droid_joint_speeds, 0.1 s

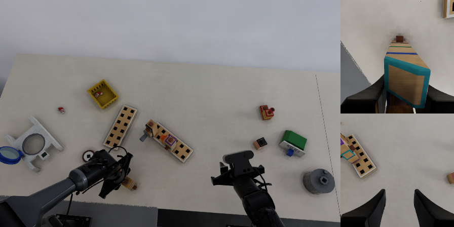R joints 23 56 -28 -6 28 9, 238 -227 160, 59 17 -79, 28 -96 0, 44. L joints -37 89 -44 0 49 -100, 183 145 77, 0 0 -100, 88 -47 0, 31. Camera 71 -36 966, 39 2 -92, 6 -100 0

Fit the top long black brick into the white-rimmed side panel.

[0.13, -0.45, 0.13, 0.29, -0.02, -0.59, 0.44, 0.00, -0.20, -0.23, 0.00, 0.41, -0.01, 1.00]
